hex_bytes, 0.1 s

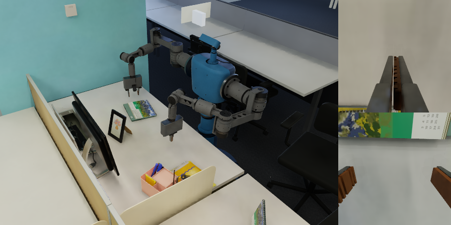R -274 1206 2012, 0 100 0, -93 0 -37, 68. L 13 1187 1444, -2 100 3, 81 0 58, 0. Camera 1269, 0 56 83, 100 0 0

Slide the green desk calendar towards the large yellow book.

81C803891800800800000800800800800800800FFF
